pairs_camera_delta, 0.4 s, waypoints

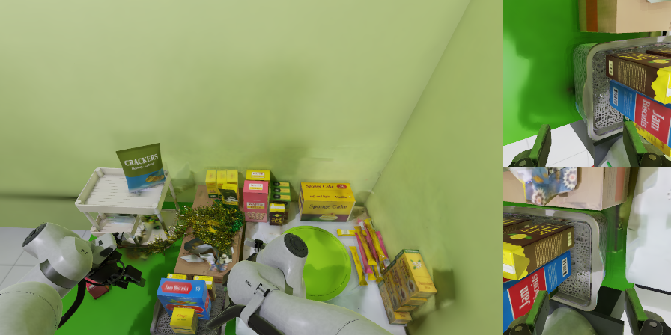R -47 396 852, -45 62 64, 89 33 31, 75. L -383 381 857, 42 64 64, 91 -25 -34, 71. Camera 1073, 1 -70 -71

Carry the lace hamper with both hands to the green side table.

R: position x=+20 y=-4 z=-20 rotation rx=-0.5 ry=+5.2 rz=-1.3 grip=+16 | L: position x=+2 y=-3 z=-19 rotation rx=-1.1 ry=-1.8 rz=+2.8 grip=+20
